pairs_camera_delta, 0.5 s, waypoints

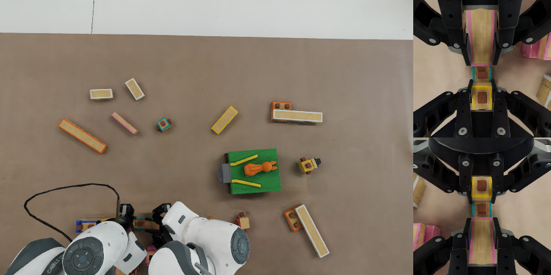R -170 261 793, -71 11 69, 0 -99 15, 31. L -227 263 809, -2 15 99, 0 99 -15, 32. Camera 864, 2 -15 -99

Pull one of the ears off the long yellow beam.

R: position x=-1 y=-4 z=-25 rotation rx=+0.1 ry=-0.7 rz=+0.1 grip=-30 | L: position x=-7 y=+14 z=+26 rotation rx=-2.2 ry=-1.1 rz=-0.3 grip=-32
